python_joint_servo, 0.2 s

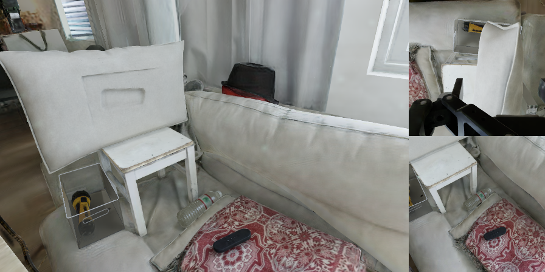R joints 36 0 7 -121 -2 117 58, 392 352 681, -2 -5 -100, 25 97 -5, 88. Camera 138 -422 692, 70 56 -45, 59 -80 -7
arm.servo_j([0.628, -0.005, 0.118, -2.110, -0.041, 2.049, 1.009])
arm.gripper.move(0.088)

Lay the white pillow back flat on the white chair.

arm.servo_j([0.639, 0.041, 0.128, -2.049, -0.070, 2.003, 1.053])
